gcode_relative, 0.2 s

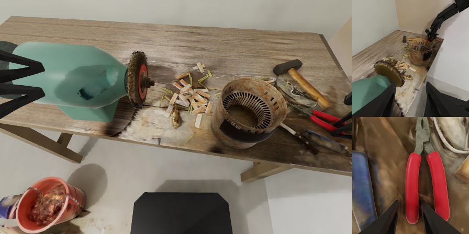R 427 -468 17, 22 28 -94, 78 -63 0, 33. L 365 220 303, 37 -88 -29, -93 -37 -5, 45. Base. Camera 217 26 458, 50 1 -87, 0 -100 -1

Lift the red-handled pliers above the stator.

T1 G91 G1 X-0.3 Y-3.2 Z-4.1 A-0.8 B0.1 C0.0 S0.0
T2 G91 G1 X0.0 Y0.0 Z0.0 A0.0 B0.0 C0.0 S44.5
